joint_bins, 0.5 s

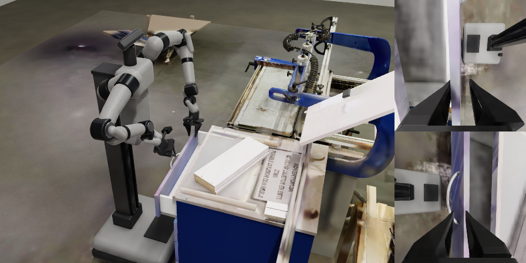R joints -32 71 -95 -143 -14 42 -2, 205 -55 -20, 31 42 -85, 93 3 36, 23. L joints -56 75 -103 -120 8 20 -21, 214 197 -59, 3 -29 -96, -100 -2 -3, 35. Camera 862 -1441 1166, -29 77 -56, 94 35 0

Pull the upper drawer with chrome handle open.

100 141 127 124 149 118 112 66 129 136 115 120 120 128 138 97
